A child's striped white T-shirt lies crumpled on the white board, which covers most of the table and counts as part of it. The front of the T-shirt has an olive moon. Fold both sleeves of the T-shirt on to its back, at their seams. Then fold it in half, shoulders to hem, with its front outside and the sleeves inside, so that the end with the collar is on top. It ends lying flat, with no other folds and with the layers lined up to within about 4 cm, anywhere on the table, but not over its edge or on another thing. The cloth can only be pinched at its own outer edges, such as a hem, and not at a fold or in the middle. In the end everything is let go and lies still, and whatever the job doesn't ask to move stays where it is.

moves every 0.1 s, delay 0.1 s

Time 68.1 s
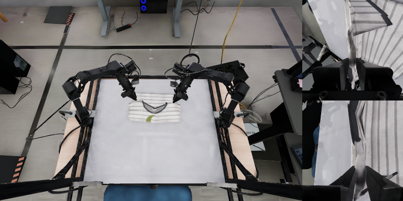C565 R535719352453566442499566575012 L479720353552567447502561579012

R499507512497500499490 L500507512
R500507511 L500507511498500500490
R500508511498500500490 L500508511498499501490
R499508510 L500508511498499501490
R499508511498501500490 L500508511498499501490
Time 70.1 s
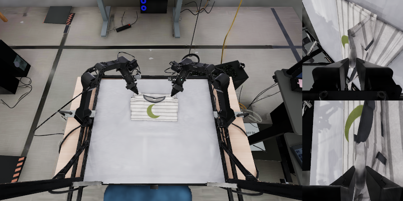C565 R536738371454560434504576565012 L479739372550563441495571570012

R499506505499500500490 L500506506499500501490
R499507507 L500507506
R500506506 L500506505
R499506505499500500490 L500505505499500500490
R499506504 L500505505
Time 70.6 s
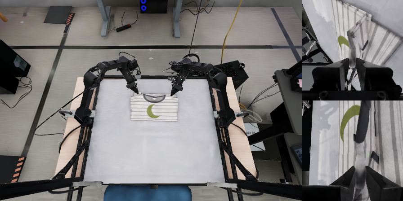C565 R536742374454559433505577564012 L479743375550562439495572569012

R500504504 L500504503499500501490
R500503504499500500490 L501503503
R500503503 L501503504
R499503503 L500503504499500500490
R499502503 L500503502
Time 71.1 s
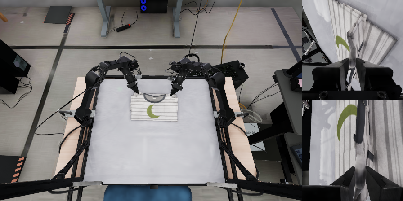C565 R536744376455558432506578563012 L479745377549562439494573568012

R499502503499500500490 L500502502
R499503503 L500502503
R500503503 L500502503499500500490
R500503502 L500502503
R499502502 L500502502
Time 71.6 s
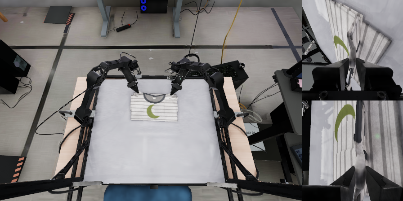C565 R536746377455558432506578562012 L479747378549561438494574567012

R499503503499500500490 L500502503
R499503503 L500502503500500501490
R500503502 L500502503
R500503502 L500503502
R499501501 L500501502
